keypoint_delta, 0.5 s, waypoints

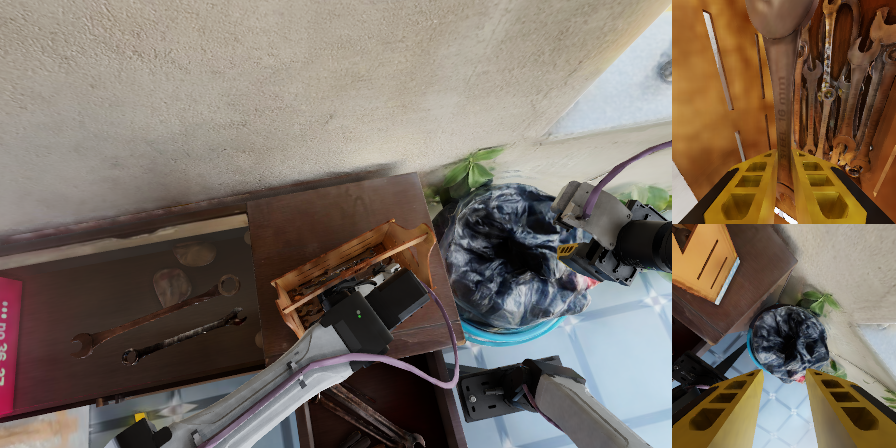R 345 507 147, -18 92 35, 54 -21 81, 40. L -2 654 93, -18 88 43, 40 47 -79, 12. Camera 758, 0 95 31, 100 0 0

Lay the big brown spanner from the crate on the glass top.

R500500500497501496502499503 L515426453513487528521496509
